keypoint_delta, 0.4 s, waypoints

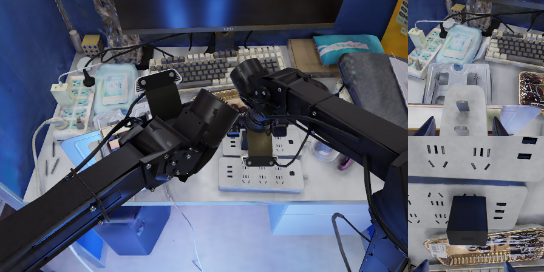R 110 598 430, 0 94 35, -100 0 0, 60. L -91 452 363, -36 47 81, 92 4 39, 46. Camera 718, -1 82 57, 100 1 0

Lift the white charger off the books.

R499482493506499498498501498 L499502504461498482543502518
